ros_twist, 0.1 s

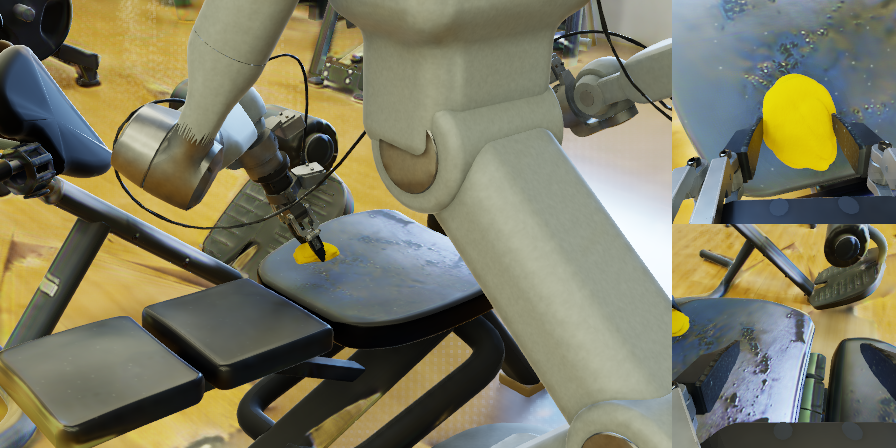R 312 -333 172, 80 21 -56, 28 -96 4, 100. L 367 -50 39, -6 -42 -90, -99 13 0, 56. Camera -795 776 720, 73 -55 -41, -60 -80 0

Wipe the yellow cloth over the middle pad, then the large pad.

right_twist: {linear: {x: 0.000, y: 0.000, z: 0.000}, angular: {x: 0.00, y: 0.00, z: 0.00}}
right_gripper: {position: 0.100}
left_twist: {linear: {x: 0.089, y: -0.119, z: -0.008}, angular: {x: 0.00, y: 0.00, z: 0.00}}
left_gripper: {position: 0.035}
